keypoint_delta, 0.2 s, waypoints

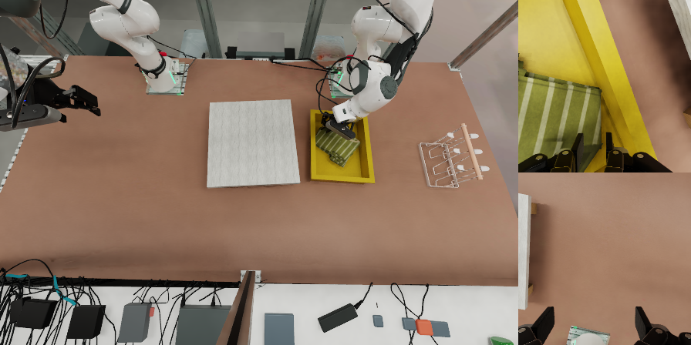R -485 479 325, -3 99 14, -98 1 -22, 88. L 320 848 507, -26 96 13, -86 -29 42, 28. Camera 936, 0 95 32, 100 0 0

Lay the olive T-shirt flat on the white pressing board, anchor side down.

L490533506500500502508501498
